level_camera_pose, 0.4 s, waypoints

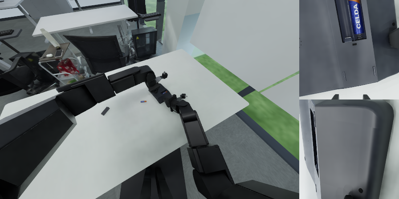R 101 520 301, -50 54 67, 33 84 -43, 0. L 34 471 336, 30 96 -1, 40 -13 -90, 18. Base. Camera 545, -1 87 50, 100 1 0
R525630325450554567533584457000 L508618334530596499540487410018 B500500500

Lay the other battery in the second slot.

R525631325450556566533583455000 L486617326528596499516494401037
